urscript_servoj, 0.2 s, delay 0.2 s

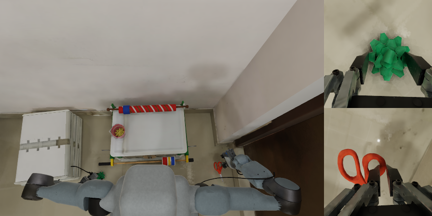R joints 42 0 -135 95 67 -25 -10, 186 -508 128, 4 7 -100, 39 -92 -5, 12. L joints 43 -16 85 -77 -54 -31 -6, 100 440 19, 36 -31 -88, -65 -76 0, 55. Camera 65 -25 1568, 37 -1 -93, 0 -100 2
servoj([0.7350, -0.0077, -2.3509, 1.6592, 1.1733, -0.4346, -0.1829]) # right
rq_move(226) # right
servoj([0.7566, -0.2790, 1.4787, -1.3451, -0.9362, -0.5423, -0.1014]) # left
rq_move(117) # left

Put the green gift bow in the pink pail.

servoj([0.7535, -0.1610, -2.2144, 1.7036, 0.9272, -0.4040, -0.3713]) # right
rq_move(255) # right
servoj([0.7800, -0.2724, 1.4424, -1.3500, -0.9301, -0.5218, -0.0953]) # left
rq_move(166) # left
